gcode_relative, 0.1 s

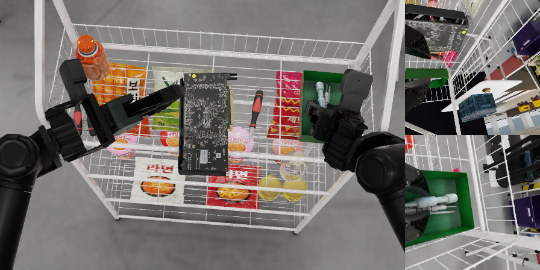R 621 -220 35, 65 -1 -76, -13 -99 -10, 23. L 570 100 155, 57 -71 -40, 1 -49 87, 29. Camera 138 14 1090, 35 3 -94, 8 -100 0

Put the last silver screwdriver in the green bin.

T1 G91 G1 X-0.6 Y0.0 Z6.5 A0.0 B0.0 C0.0 S29.8
T2 G91 G1 X0.0 Y0.0 Z0.0 A0.0 B0.0 C0.0 S31.8
